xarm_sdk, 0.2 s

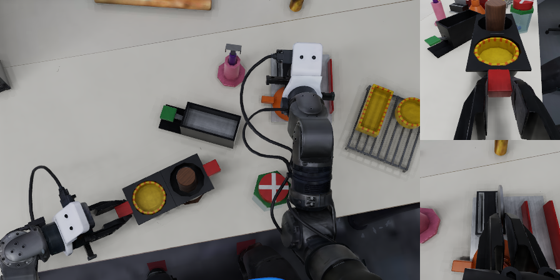R 426 -195 58, 75 -18 -64, -23 -97 0, 3. L 228 156 73, 24 -91 -34, -97 -25 0, 22. Camera 77 36 958, 26 -5 -96, -20 -98 0
right.set_servo_cartesian([426.0, -194.7, 57.7, -179.8, -50.3, -13.4])
right.set_gripper_position(27)
left.set_servo_cartesian([228.2, 155.7, 72.7, -179.9, -70.2, -75.3])
left.set_gripper_position(227)

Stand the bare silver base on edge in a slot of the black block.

right.set_servo_cartesian([426.0, -195.8, 57.3, -180.0, -50.0, -13.3])
right.set_gripper_position(175)
left.set_servo_cartesian([228.3, 155.8, 72.7, -180.1, -70.2, -75.0])
left.set_gripper_position(77)
